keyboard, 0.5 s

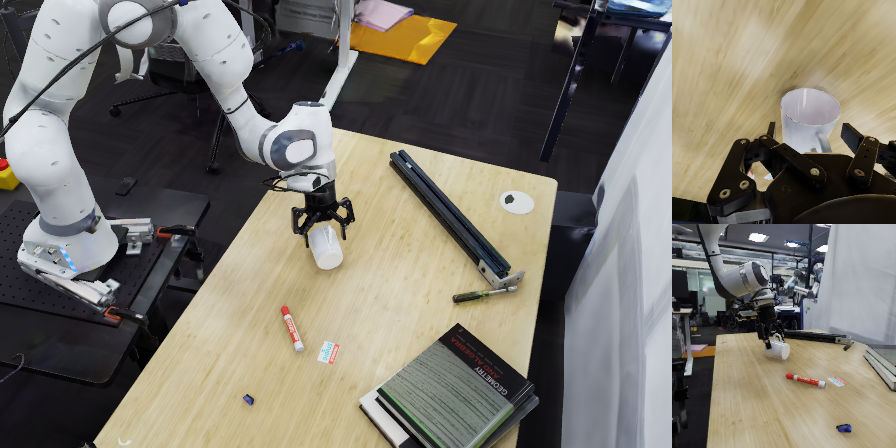R -28 1014 934, 9 94 -33, 96 0 28, 88. Camera 1061, 0 71 70, 100 0 0

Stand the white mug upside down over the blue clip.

> d2 f2 s6 i19 j6 x1
